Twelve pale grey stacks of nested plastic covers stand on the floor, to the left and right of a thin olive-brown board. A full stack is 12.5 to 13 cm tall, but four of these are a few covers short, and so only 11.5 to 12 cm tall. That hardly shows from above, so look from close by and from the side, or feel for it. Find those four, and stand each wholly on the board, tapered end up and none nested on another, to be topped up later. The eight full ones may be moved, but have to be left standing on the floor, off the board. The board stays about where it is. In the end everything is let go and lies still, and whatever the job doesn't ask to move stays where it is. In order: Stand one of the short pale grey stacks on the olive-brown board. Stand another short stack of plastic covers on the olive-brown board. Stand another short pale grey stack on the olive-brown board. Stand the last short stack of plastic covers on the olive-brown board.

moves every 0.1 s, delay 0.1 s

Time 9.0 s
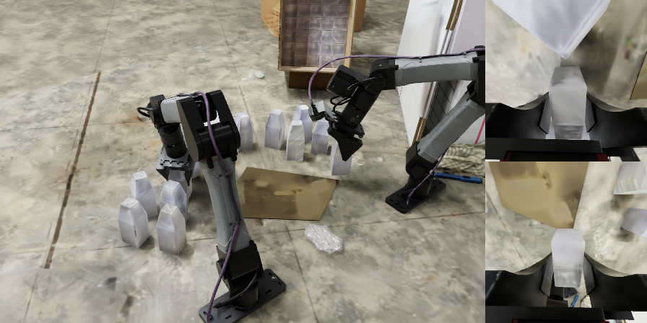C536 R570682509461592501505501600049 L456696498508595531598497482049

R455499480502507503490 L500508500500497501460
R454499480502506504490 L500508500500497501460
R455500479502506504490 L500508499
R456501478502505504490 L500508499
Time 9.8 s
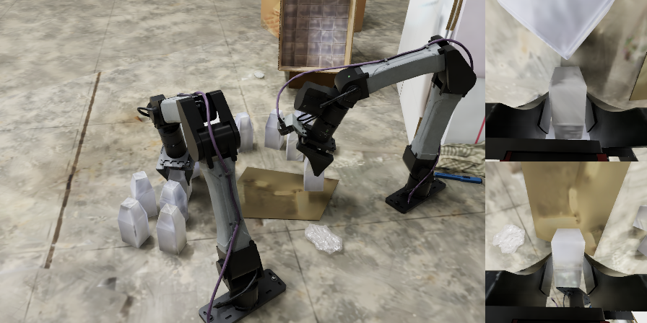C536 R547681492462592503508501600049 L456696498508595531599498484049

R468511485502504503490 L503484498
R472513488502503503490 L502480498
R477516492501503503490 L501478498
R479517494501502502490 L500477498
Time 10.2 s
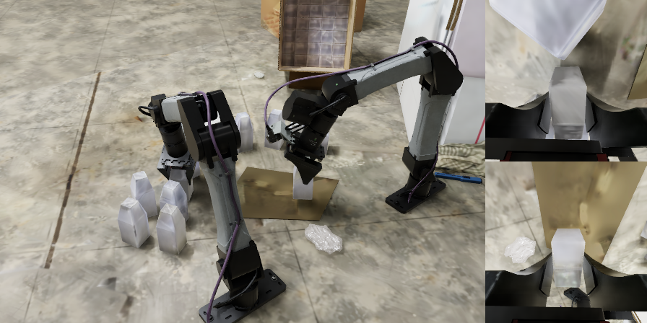C536 R540684486462592504510500600049 L457695498508595531599497483049

R482517496501502503490 L500477498
R484517497502501503490 L500476498
R487516498502501503490 L500474498
R490518500 L501474498502498502490
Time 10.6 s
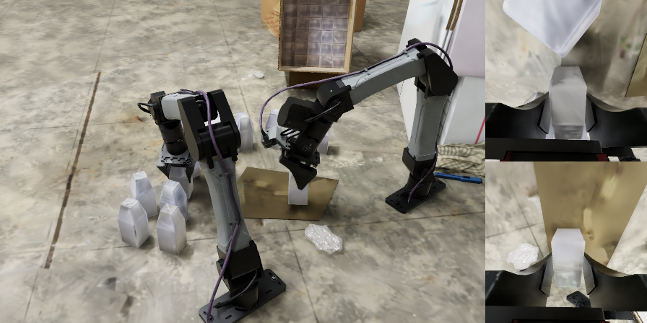C536 R537686485461592504511501599049 L457693498508595530599496483049

R493521501 L501476497502498502490
R496523502 L500478497502498502490
R498525502 L499479498502498502490
R499526502 L499478499503498502490
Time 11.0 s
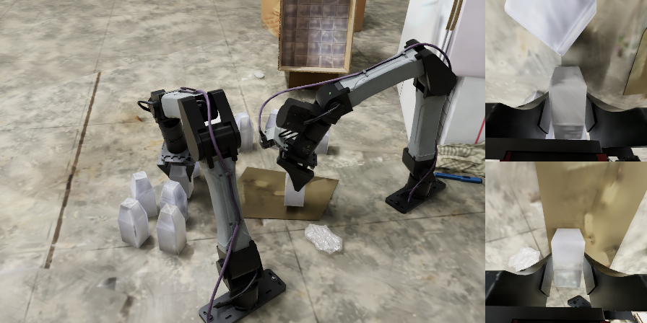C536 R535687484459591504511501599049 L457692498509595529598496483049

R499523502 L499479499503498503490
R499520502 L499480499503498503490
R499518502502500499531 L499482500503499503490
R499517502502500499531 L498486500502499502490
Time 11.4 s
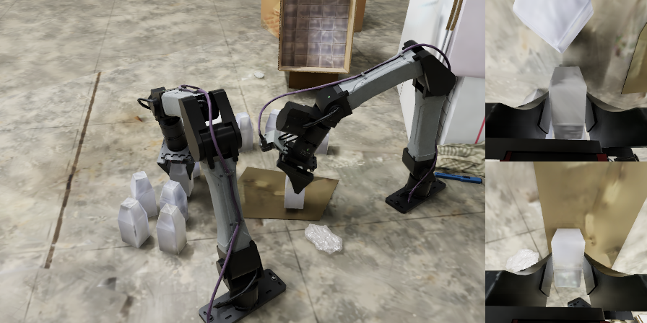C536 R535689484459591504511501599049 L457690498508595530599497484049

R500517502502500498528 L499494500
R501515502502500498500
R501510502 L500503498
R500504501 L500503499
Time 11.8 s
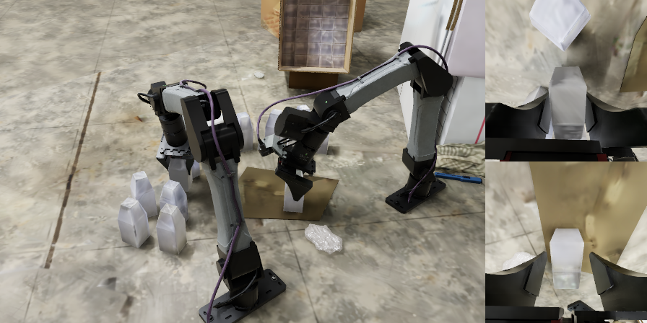C536 R535693485460591505512500599079 L457686498506595532599498485049

L500503500
L500503500
L500503500
L500502500
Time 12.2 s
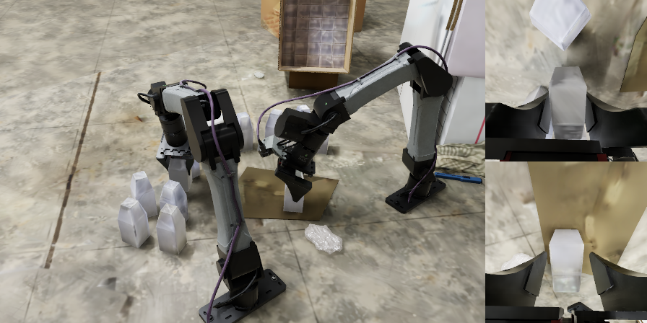C536 R535694485459591505512499599079 L457687498506595532599499485049

L500503500
L500503500
L500503500
L500502499
L500503499
L500502499
L500502499
L500503499
L500502499
L500502499
L500502499
L500502499
L501502500
L501502500
L501502499
L500502499
L500502499
L501502499
L501502500
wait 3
R500486500500501501500
R500472500500501502500
R499457501500502504500 L512499499
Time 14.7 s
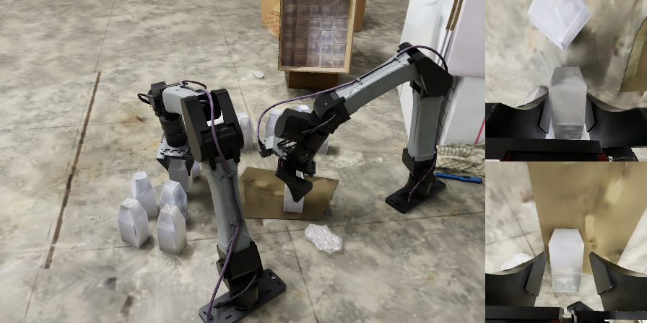C536 R536694485461592506512499599079 L457687497506595532599498485049

R496444503500502506500 L523498497
R499438507500503508500 L536496495
R503437512501503508500 L541488497503499502490
R511446523501504507500 L540480500506498503490
